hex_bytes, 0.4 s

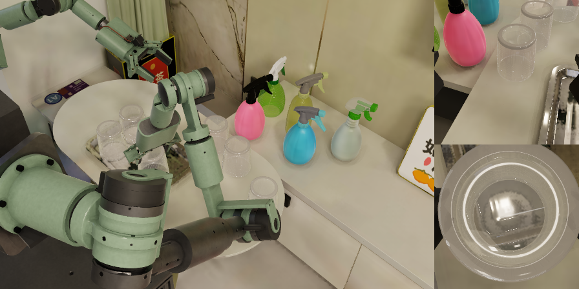R -168 924 852, -22 91 35, 85 0 53, 67. L -151 841 1092, 79 45 -42, -47 2 -88, 74. Camera 1044, 0 72 69, 100 0 0

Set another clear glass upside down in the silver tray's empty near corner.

8147D68FB7FF7FB8013538217F37F27E48167EE000
